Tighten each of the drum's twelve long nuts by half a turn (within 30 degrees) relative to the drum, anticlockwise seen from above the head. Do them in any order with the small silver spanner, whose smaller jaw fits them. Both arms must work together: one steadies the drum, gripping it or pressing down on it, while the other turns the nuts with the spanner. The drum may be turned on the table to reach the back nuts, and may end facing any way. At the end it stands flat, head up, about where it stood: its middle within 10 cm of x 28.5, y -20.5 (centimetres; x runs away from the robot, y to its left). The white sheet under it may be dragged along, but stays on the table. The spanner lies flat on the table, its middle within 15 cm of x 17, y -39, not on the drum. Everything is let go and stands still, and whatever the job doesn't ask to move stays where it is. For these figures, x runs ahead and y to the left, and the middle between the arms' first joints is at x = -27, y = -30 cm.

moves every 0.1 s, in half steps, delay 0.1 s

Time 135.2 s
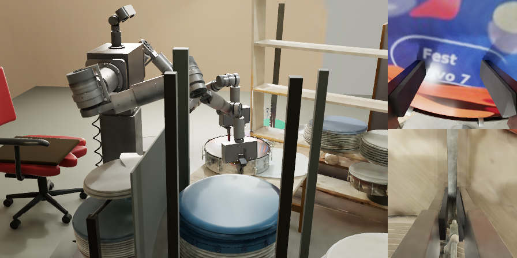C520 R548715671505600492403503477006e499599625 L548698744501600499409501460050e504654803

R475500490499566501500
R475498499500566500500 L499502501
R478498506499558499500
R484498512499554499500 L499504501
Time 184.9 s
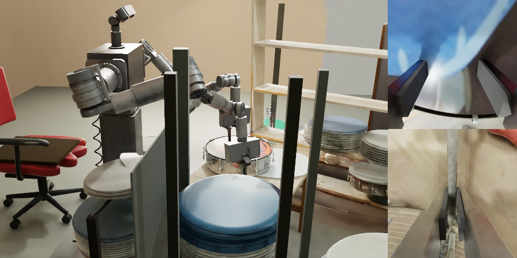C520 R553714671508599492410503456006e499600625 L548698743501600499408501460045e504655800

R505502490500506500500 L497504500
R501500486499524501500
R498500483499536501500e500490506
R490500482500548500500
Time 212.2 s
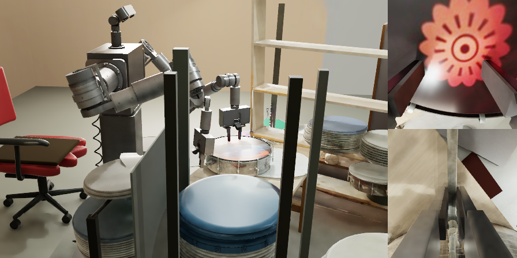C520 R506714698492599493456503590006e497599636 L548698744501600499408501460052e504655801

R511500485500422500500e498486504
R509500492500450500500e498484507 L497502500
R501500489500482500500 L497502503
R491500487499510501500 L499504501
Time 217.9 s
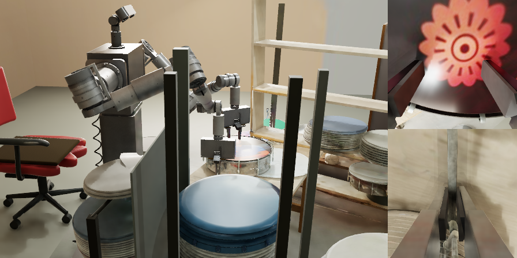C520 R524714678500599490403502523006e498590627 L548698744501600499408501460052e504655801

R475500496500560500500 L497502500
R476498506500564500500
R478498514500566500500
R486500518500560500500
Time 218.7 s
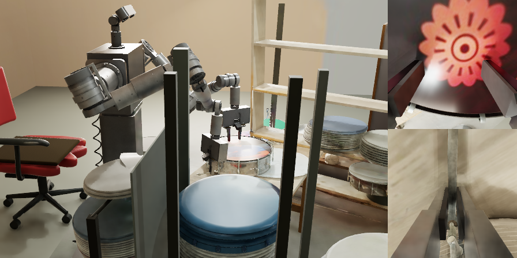C520 R517714681492599493453502588006e497587630 L548698744501600499408501460052e504655801

R506500513500528500500
R509500510499522499500
R508500506500514500500e505516493
R504500504e505516488
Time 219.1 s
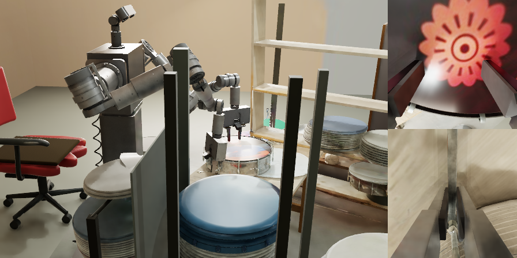C520 R519714683491599494471503596006e497588632 L548698744501600499408501460052e504655801

L499504501
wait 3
L497502500
L497502500
L499504501
R502500496500478500500 L499504501
R500500492499456499500
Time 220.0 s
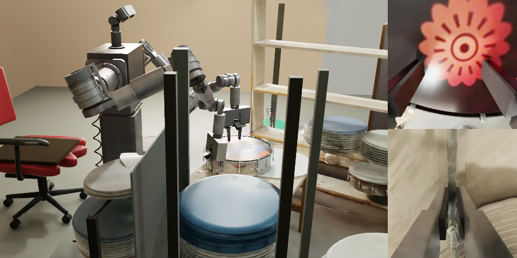C520 R519714683491599494469503595006e498590630 L548698744501600499408501460052e504655801

R506500486500426500500 L497502500
R514500479500400500500
R518500484500398500500 L499504501
R522500488500396500500 L499504501
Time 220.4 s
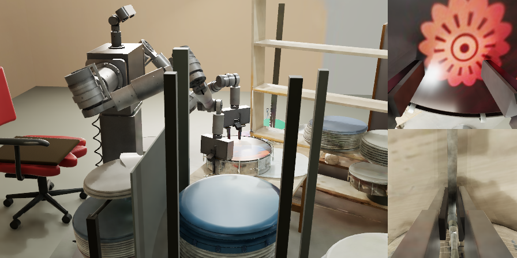C520 R522714680497599489418504558006e498590628 L548698744501600499408501460052e504655801

R519500494501422501500
R511500498501448501500e499490501 L497502500
R506500495500480500500e498484504 L497502500
R501500489499506499500 L499504501
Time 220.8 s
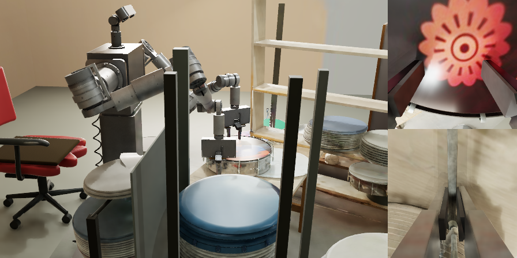C520 R525714678502599490401503510006e499591627 L548698744501600499408501460052e504655801

R492500488500522500500 L499504501
R488500487500534500500
R481500491500550500500
R475500496500562500500
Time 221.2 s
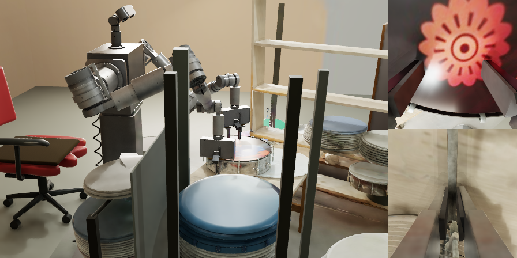C520 R523714677500599490405503531006e498589626 L548698744501600499408501460052e504655801

R474500504500564500500
R478500512500566500500
R486500518500560500500
R492500521500554500500 L497502500
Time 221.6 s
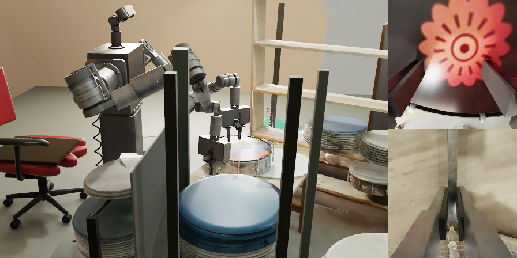C520 R518714678494599492432502573006e498587628 L548698744501600499408501460052e504655801

R498500518500542500500
R502500514500532500500 L497504500
R505500512500530500500 L499504501
R507500510500528500500e503516497
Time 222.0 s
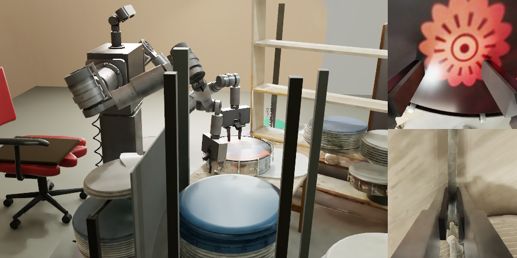C520 R517714682492599494458502591006e497587630 L548698744501600499408501460052e504655801

R508500509500520500500e503518494 L497502500
R508500509500514500500 L497502500
R504502504500506500500 L499504501
L499504501
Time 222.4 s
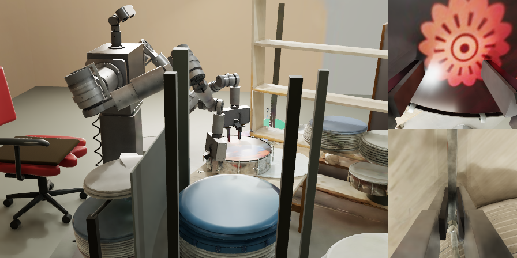C520 R519714684491599495471503596006e498589630 L548698744501600499408501460052e504655801

hold
L497504500
L497504500
hold
L499504501
hold
R502500496500480500500 L497502500
R502500490500458500500 L497502500
R507500483500428500500 L497504503
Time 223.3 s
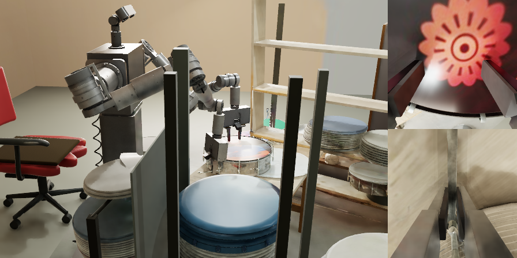C520 R519714683492599493460503592006e498589630 L548698744501600499408501460052e504655801

R514500479500402500500 L499504501
R518500484500396500500
R521500487500396500500 L497502500
R517502492500424500500
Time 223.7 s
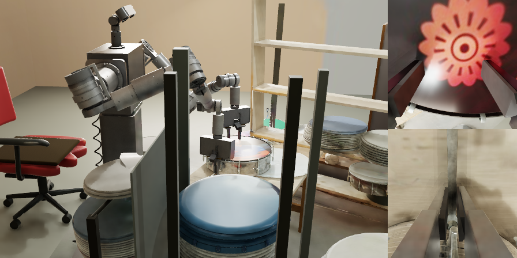C520 R523714679499599489408503539006e498590628 L548698744501600499408501460052e504655802

R511502498500450500500e498494504 L499504501
R503500492499482501500e498486504
R501498483499510501500 L497502500
R497498479497516500500
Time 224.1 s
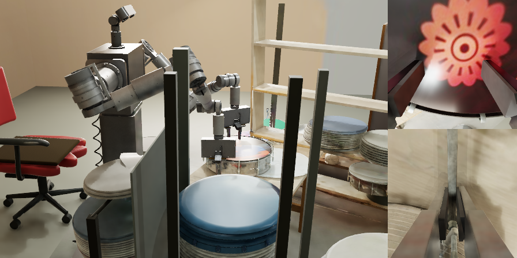C520 R525714678502599490401503512006e498590627 L548698744501600499408501460052e504655801

R496500474496518498500 L499504501
R507500472492512500500
R521496470489508499500 L497502500
R534498475494508500500
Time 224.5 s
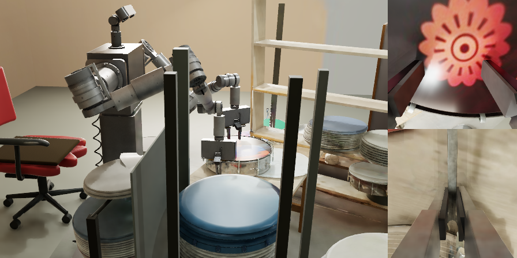C520 R526714672501599485403504522006e498589626 L548698744501600499408501460052e504655801

R542502475499508501500
R551504479503508500500 L499504501
R552504483506508500500 L499504501
R549504488507508499500
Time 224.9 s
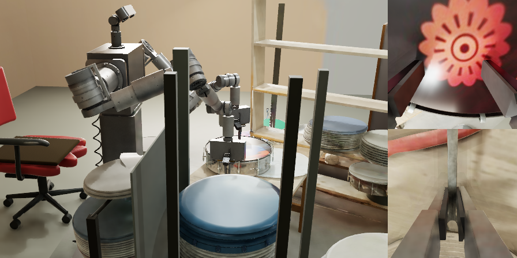C520 R536713668500599484404504527006e499592625 L548698744501600499408501460052e504655801

R544504495510508499500
R528504499506506500500
R520502501
R508502503
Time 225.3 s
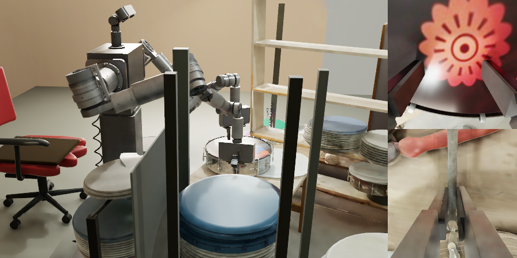C520 R544713666500599489405503531006e500596622 L548698744501600499408501460052e504655801

R503502503
hold
hold
hold
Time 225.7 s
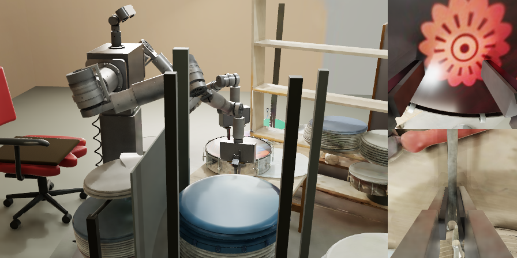C520 R545714667500599489405503532006e500598623 L548698744501600499408501460052e504655801

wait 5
R495500507503510500500
R491500511503520500500
R494500511500526500500
R495500512500530500500
R496500514500530500500
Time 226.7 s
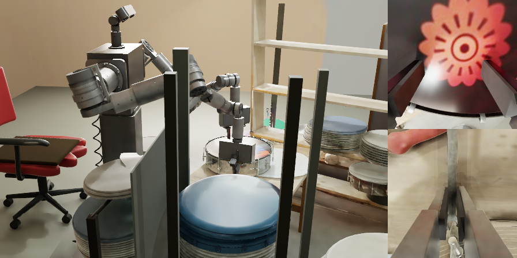C520 R543714669498600490412503547006e499598624 L548698744501600499408501460052e504655801

R499500514500528500500
R502500514500520500500
R502500511500512500500
R501500507
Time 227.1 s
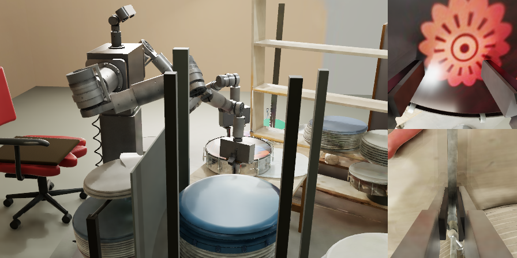C520 R543714671496599491421503562006e499599627 L548698744501600499408501460052e504655801

hold
hold
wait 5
R504500496500480500500
R507500493500458500500
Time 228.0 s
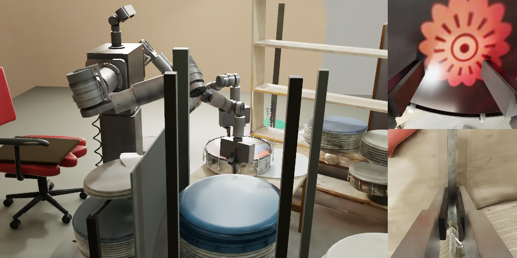C520 R543714672496599490420503560006e499599627 L548698744501600499408501460052e504655801

R515500492500428500500
R522500491500404500500
R526500496500400500500
R525500501500400500500
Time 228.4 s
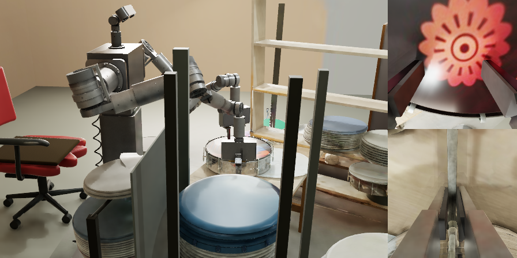C520 R547714670503599490400503503006e499600625 L548698744501600499408501460052e504655801

R517502504500426500500
R511502503500452500500e500492500
R507500496500480500500e498490504
R505498490500506500500
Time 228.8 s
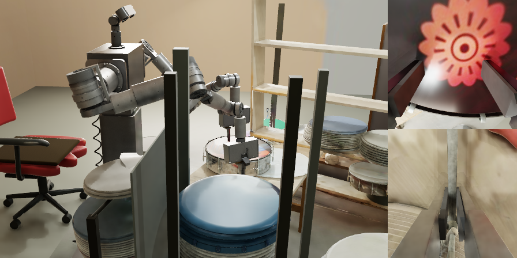C520 R551714671507599493411503455006e500600624 L548698744501600499408501460052e504655801

R501500486500522500500
R497500481500534500500 L497502500
R488500481500550500500
R478502482499560501500
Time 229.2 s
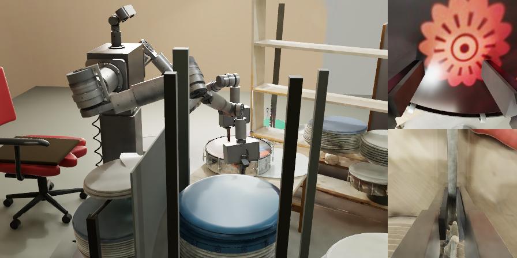C520 R550715669505600492403503476006e500599623 L548698744501600499408501460052e504655801

R474500492499564501500
R473498500500566500500
R478498506500560500500
R482498510500552500500
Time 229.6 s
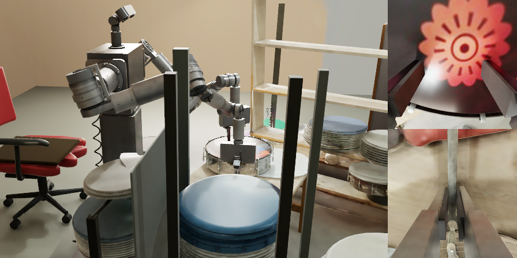C520 R545715667500600490404502526006e499597624 L548698744501600499408501460052e504655801

R488500514500542500500
R495500512499532501500
R496500514499528501500
R498502515500528500500
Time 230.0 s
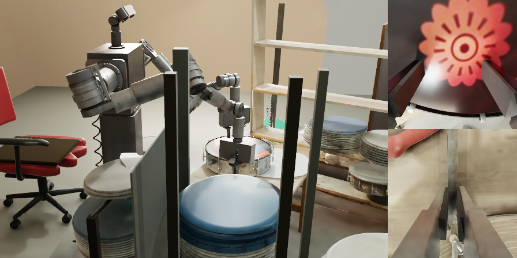C520 R543714670497599490416502555006e499596627 L548698744501600499408501460052e504655801

R501502513500520500500
R504500510500512500500
R501500507500506500500
hold
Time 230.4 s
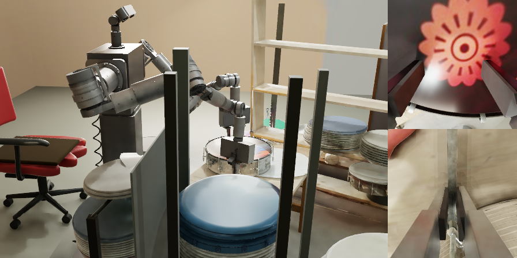C520 R543714672495599491425502566006e499598629 L548698744501600499408501460052e504655801

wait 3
L499504501
L499504501
L497504500
R503500494499478499500
R506500492499458499500
R513498491500428500500
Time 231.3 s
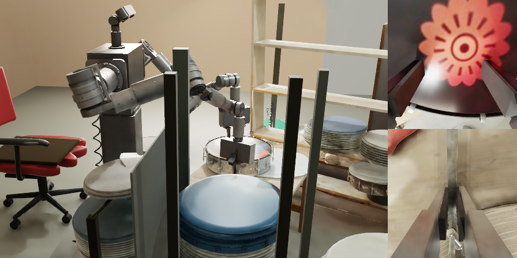C520 R544714671497599490418503557006e499598629 L548698744501600499408501460052e504655801

R520500490501400501500
R524500494500398500500
R526500498500398500500
R518500502500422500500
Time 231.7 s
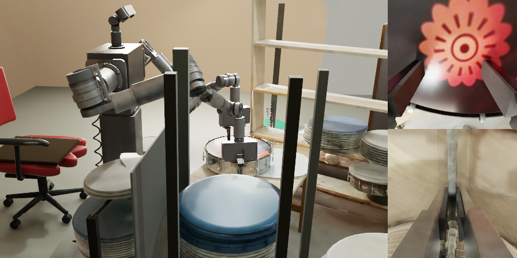C520 R549714670505599490401503485006e499598626 L548698744501600499408501460052e504655801

R512502505500450500500
R507502499499480501500 L499504501
R503500492500506500500
R499500487500524500500
